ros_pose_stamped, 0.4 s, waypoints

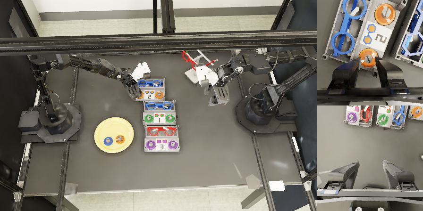R -31 -192 228, -5 35 -94, 99 10 -1, 51. L 141 94 34, 11 -39 -91, -95 -30 1, 28. Camera -628 38 1175, 52 -3 -86, -5 -100 0
right_pose: {position: {x: -0.0311, y: -0.1919, z: 0.2284}, orientation: {x: -0.659, y: -0.731, z: -0.115, w: 0.135}}
right_gripper: {position: 0.0505}
left_pose: {position: {x: 0.1414, y: 0.0939, z: 0.0337}, orientation: {x: 0.789, y: -0.578, z: 0.165, w: 0.126}}
left_gripper: {position: 0.0284}

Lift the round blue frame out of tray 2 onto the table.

right_pose: {position: {x: -0.0311, y: -0.1921, z: 0.2284}, orientation: {x: -0.659, y: -0.731, z: -0.115, w: 0.134}}
right_gripper: {position: 0.0514}
left_pose: {position: {x: 0.1587, y: 0.0745, z: 0.0879}, orientation: {x: 0.766, y: -0.614, z: 0.156, w: 0.110}}
left_gripper: {position: 0.0290}
